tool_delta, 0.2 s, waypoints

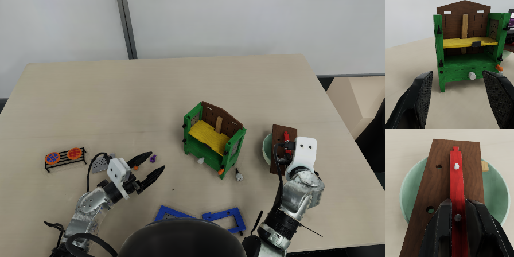R 284 594 385, 13 51 85, 99 0 -15, 14. L -81 546 332, 75 -9 66, 66 0 -75, 49. Camera 671, 2 78 63, 100 -2 0

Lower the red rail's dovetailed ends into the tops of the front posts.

R504499498500500501486 L499500500500500500501
